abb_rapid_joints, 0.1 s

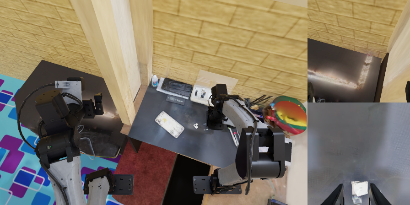R joints 0 95 54 -49 1 97, 267 -234 20, 0 -2 -100, -99 12 -1, 27. L joints 18 52 65 -48 15 9, 274 271 299, 83 -1 -55, 0 -100 1, 98. Camera -12 33 868, 42 1 -91, 0 -100 -1
T_ROB_R: MoveAbsJ [0.0,94.6,54.1,-49.3,1.0,97.0], vmax, fine, tool0;
T_ROB_R: g_MoveTo 27.4;
T_ROB_L: MoveAbsJ [17.7,51.7,64.8,-48.2,15.0,9.2], vmax, fine, tool0;
T_ROB_L: g_MoveTo 98.2;

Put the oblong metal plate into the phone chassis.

T_ROB_R: MoveAbsJ [0.2,96.6,54.4,-49.6,0.7,97.2], vmax, fine, tool0;
T_ROB_R: g_MoveTo 27.3;
